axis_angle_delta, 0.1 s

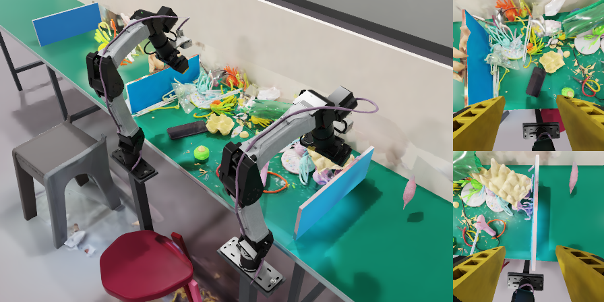R 274 -331 289, 45 5 -89, 6 -100 -2, 75. L 277 354 293, 46 0 -89, -3 -100 -1, 76. Camera -522 -747 1031, 53 55 -65, 72 -69 0

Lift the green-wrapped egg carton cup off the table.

right position: -0.7 4.4 -0.1; rotation: 0.30 -0.49 0.82 7.2; gripper: 7.4
left position: -0.6 -0.9 -0.2; rotation: -0.23 -0.53 -0.82 7.3; gripper: 7.4
